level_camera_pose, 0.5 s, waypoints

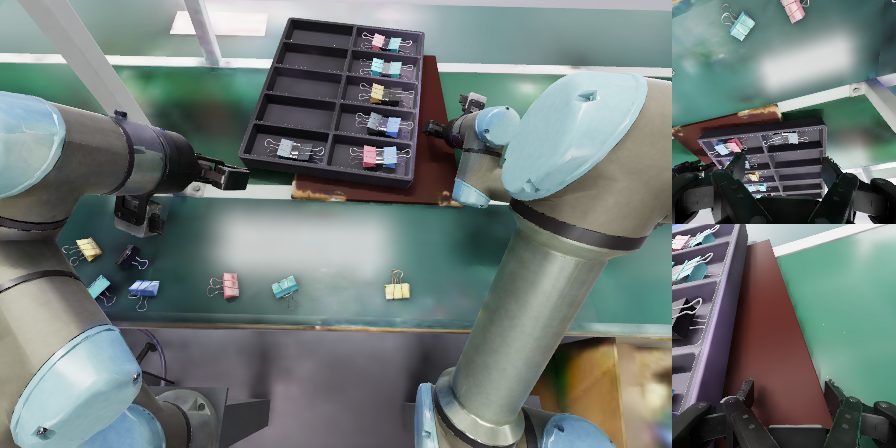R 299 726 634, -3 79 62, 96 20 -21, 74. L -176 436 315, 21 82 53, -93 0 36, 80. Camera 748, 1 90 44, 100 -1 0
R575681408497579562596520479074 L456609329521582553407500536080

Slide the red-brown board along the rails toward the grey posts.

R572681409495578563596521481073 L456609329521582553407500537079
